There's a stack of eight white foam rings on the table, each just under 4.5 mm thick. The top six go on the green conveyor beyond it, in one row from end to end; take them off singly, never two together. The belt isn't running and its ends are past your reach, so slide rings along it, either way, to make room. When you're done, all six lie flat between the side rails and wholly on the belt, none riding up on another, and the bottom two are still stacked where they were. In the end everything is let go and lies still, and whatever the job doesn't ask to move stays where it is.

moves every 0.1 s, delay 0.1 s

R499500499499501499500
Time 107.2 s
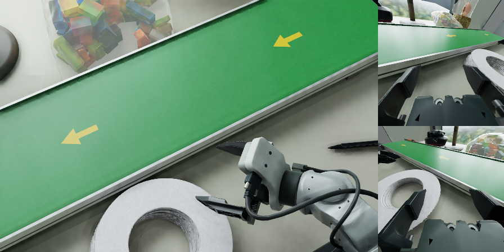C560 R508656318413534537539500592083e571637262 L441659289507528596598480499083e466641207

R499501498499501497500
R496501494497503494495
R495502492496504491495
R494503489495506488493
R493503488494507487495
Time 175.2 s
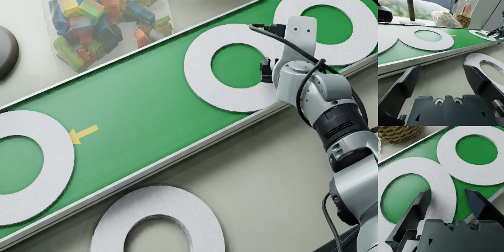C560 R545661374510566574599502485065e553619298 L441659289507528596598480498083e466641207

hold
hold
hold
R499497500
R499495499
R496488498
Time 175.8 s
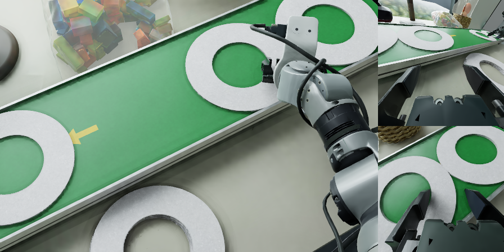C560 R545661373511567574599501485065e554619297 L441659289507528596598480498083e466641207

R493481498
R488476494501497502500
R485475490501495502500
R480476480501489502500
R477478473502485502500
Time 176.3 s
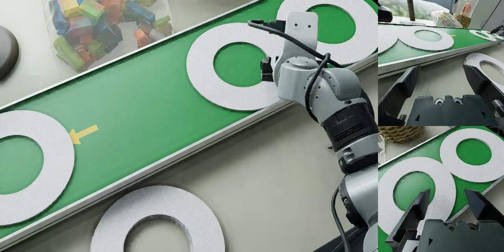C560 R543656369510568573599500487065e557620296 L441659289507528596598480498083e466641207

R474482468502481502500
R471483467502480503500
R476486475502485503500
R476490474502486503500
R476493471502485502500
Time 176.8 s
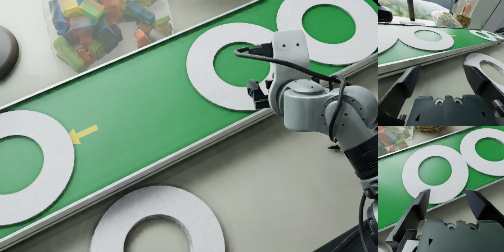C560 R534651355491568572599500513065e565624289 L441659289507528596598480498083e466641207

R478495472502485502500
R476495472502485502500
R476496470502485502500
R477497471501486502500
R476499469501485503500
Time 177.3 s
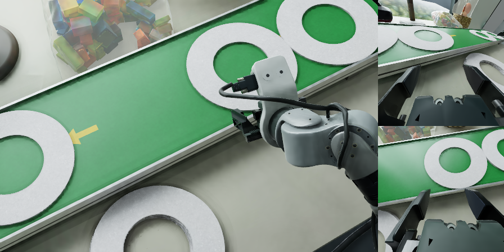C560 R526652343476568570595500532065e568627285 L441659289507528596598480498083e466641207

R474500467501484502500
R476500469500485502500
R475500468500485502500
R475502465500484502500
R477502467500485502500
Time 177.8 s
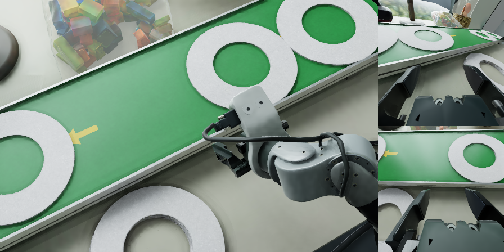C560 R517652330462567563586500552065e570628282 L441659289507528596598480498083e466641207

R477502468500485502500
R477504466500485501500
R479504470500486501500
R482508474500488501500
R485511478500490501500
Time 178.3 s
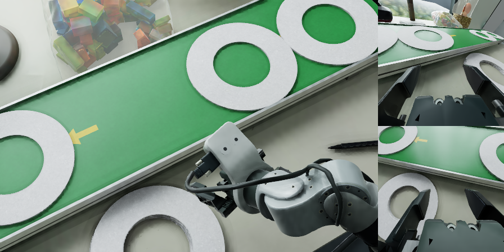C560 R507655316448567553571500570065e570631279 L441659289507528596598480498083e466641207

R486512479500491501500
R490507487500494502500
R492507491500496502500
R493508493500497502500
R494509493500498502500
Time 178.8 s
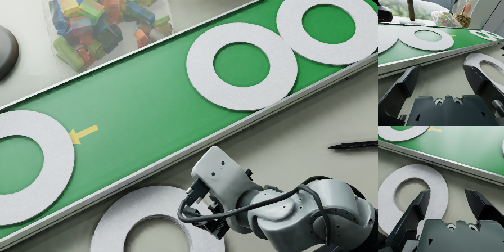C560 R504659311444567548565500576065e569632277 L441659289507528596598480498083e466641207

R495508494
R495507495500498502500
R495505496
R496505496
R497506496
